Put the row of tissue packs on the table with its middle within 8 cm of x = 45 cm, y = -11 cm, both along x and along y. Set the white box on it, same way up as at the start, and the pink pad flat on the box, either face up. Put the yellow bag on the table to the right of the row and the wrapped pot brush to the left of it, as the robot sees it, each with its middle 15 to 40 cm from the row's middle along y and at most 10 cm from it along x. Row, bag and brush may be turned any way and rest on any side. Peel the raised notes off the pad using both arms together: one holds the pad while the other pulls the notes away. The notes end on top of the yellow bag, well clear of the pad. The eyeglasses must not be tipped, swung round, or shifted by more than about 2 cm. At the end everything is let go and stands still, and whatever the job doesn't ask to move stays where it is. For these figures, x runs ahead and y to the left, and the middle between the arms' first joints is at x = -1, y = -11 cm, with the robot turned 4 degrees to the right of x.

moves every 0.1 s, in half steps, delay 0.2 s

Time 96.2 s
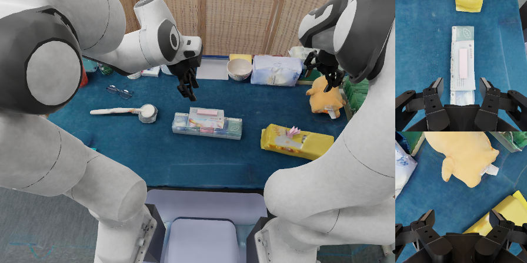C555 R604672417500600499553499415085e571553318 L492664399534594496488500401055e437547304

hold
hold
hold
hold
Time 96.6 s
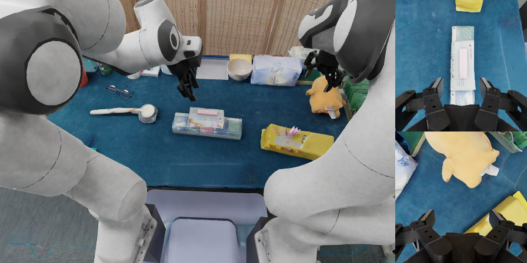C555 R604672417500600500553500415085e571553318 L492664399534594496488500401055e437547304

hold
hold
hold
hold
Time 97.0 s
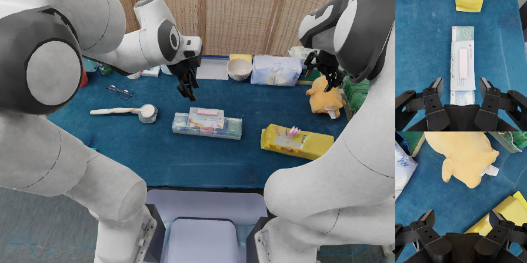C555 R604672417500600500552500415085e571553318 L492664399534594496488500401055e437547304

hold
hold
hold
hold
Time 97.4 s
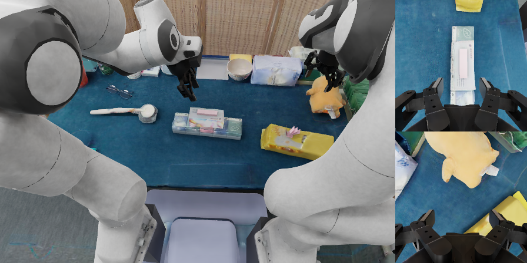C555 R604672417500600500552500415085e571553318 L492664399534594496488500401055e437547304

done
